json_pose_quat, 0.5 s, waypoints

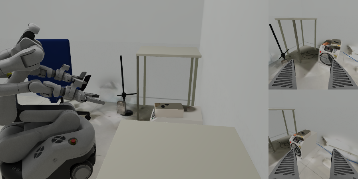R 344 -267 648, 93 1 -36, 1 -100 1, 119. L 342 254 623, 94 -1 -35, -1 -100 -1, 119. Base. Camera -13 -1665 1238, 37 86 -34, 92 -39 0
{"right": {"position": [0.344, -0.267, 0.648], "rotation": [0.002, 0.825, 0.010, 0.566], "gripper": 0.119}, "left": {"position": [0.342, 0.254, 0.623], "rotation": [0.001, 0.822, -0.005, 0.569], "gripper": 0.119}, "base": [0.000, 0.000, 0.000]}

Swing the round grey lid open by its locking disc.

{"base": [0.018, 0.000, -0.022]}
